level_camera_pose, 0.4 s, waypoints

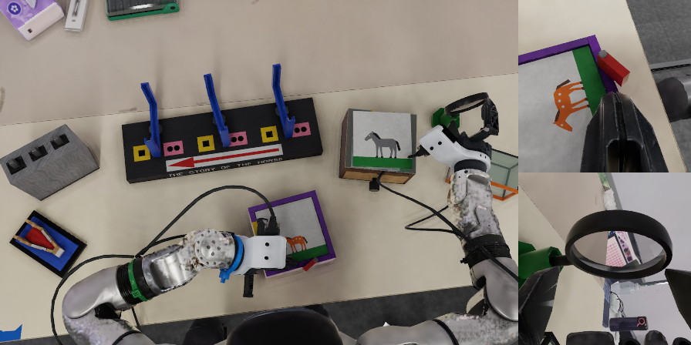R 373 853 354, 19 23 95, 38 -91 14, 80. L 52 876 96, 81 58 -5, -6 -1 -100, 0. Camera 958, 0 96 28, 100 0 0
R593713338519523595538409514080 L513719274581558495494499400000

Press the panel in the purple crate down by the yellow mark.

R592709334515540591551418527040 L511714275578562490478512403000
